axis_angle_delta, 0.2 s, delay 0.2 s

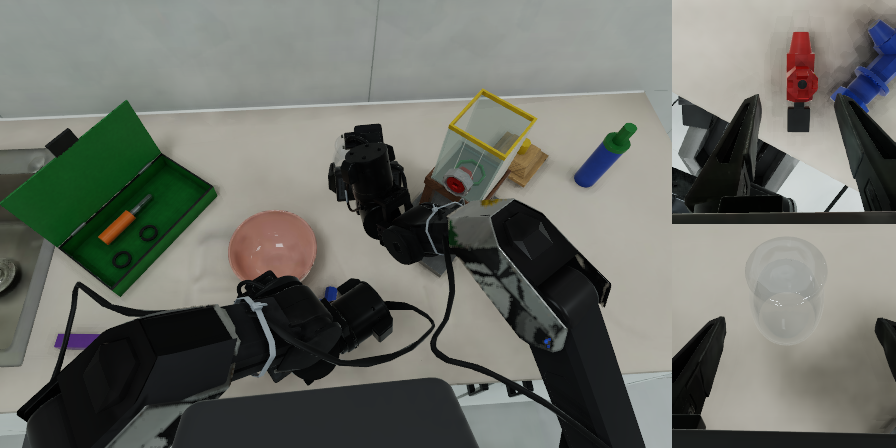R 540 -89 99, 87 2 -50, 3 -100 0, 87. L 253 47 78, 30 17 -94, 51 -86 0, 45. Camera 98 -2 722, 47 -4 -88, -9 -100 0

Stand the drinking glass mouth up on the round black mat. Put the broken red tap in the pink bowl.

right position: 1.2 0.9 -0.7; rotation: 0.83 0.18 0.53 0.4; gripper: 8.8
left position: 0.0 0.0 0.0; gripper: 4.6
